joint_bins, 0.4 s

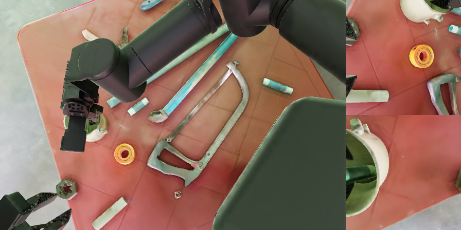R joints -78 -15 99 -85 1 34 56, 494 75 82, 16 19 -97, 77 60 24, 28. L joints -8 70 -17 -120 9 26 -72, 352 254 146, -2 -50 -86, -100 3 0, 46. Camera 169 61 836, 18 -21 -96, -75 -66 0

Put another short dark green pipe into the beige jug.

130 128 126 128 130 128 130 68 128 128 128 128 128 128 128 109
